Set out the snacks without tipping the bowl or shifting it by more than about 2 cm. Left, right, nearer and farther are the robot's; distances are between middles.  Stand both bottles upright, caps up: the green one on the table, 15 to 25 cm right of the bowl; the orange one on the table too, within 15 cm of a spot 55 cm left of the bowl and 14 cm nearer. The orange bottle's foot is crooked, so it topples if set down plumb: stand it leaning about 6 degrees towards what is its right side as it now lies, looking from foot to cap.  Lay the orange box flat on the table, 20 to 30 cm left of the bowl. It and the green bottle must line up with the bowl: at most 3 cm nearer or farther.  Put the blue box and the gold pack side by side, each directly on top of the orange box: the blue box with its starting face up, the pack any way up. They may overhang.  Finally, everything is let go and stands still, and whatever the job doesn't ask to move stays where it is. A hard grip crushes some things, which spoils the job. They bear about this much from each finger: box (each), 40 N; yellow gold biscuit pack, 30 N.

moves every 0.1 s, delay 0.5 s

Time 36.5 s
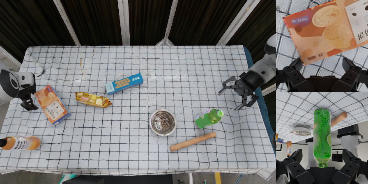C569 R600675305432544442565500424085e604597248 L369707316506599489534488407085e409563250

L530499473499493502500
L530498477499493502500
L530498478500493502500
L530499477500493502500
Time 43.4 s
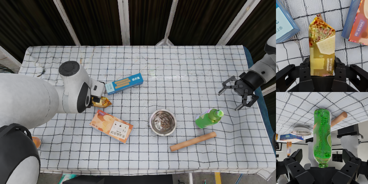C569 R600675305432544442565500424085e604597248 L443706318500600500480500402042e439555244

L510478490
L508487493
L503496497
hold
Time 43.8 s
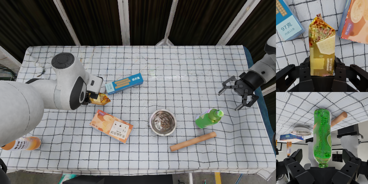C569 R600675305432544442565500424085e604597248 L443691318500600500479500402042e436550234

hold
hold
hold
hold
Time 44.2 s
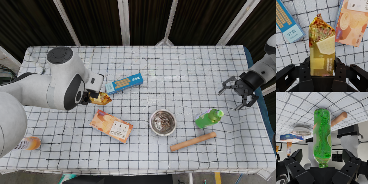C569 R600675305432544442565500424085e604597248 L446681315500600500479500402042e434546223

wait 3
L507500496500502500500
L513500490500503500500
L528500476500507499500
L537499466501509499500
L544499460501510500500
L544500460500510500500
L533507470500508500500
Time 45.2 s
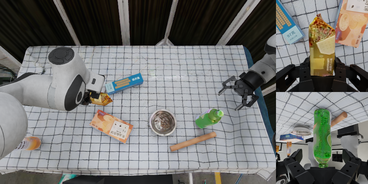C569 R600675305432544442565500424085e604597248 L448681314500600499478499402042e434546222

L524513479500506499500
L510521491500503499500
L503524497
L499522501
